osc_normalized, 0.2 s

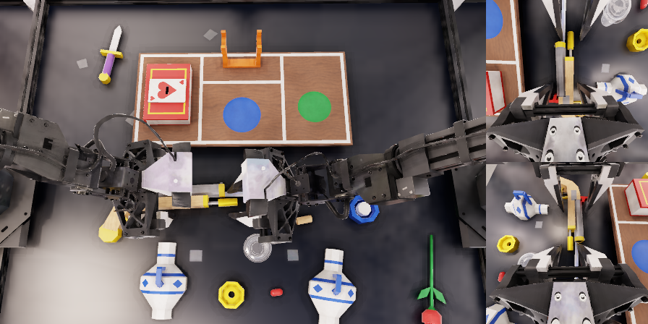R -14 18 18, -4 74 -67, 100 6 0, 36. L -4 131 18, 1 -34 -94, -100 -4 1, 60. Camera -131 -2 693, 27 1 -96, 0 -100 -1

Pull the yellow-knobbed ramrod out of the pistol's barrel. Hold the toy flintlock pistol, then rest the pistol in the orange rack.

[-0.002, 0.001, 0.003, 0.008, 0.008, 0.008, 1.00, 0.000, 0.000, 0.000, 0.000, 0.000, 0.000, 0.15]
